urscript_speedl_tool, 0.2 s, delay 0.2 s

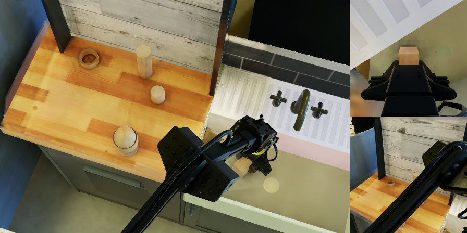R 153 977 300, -1 100 -1, 65 0 -76, 29. Camera 1011, 0 93 38, 100 0 0

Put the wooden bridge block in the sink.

speedl(in_tool([0.001, 0.002, 0.009, 0.00, 0.00, 0.00]), a=5)
rq_move(255)
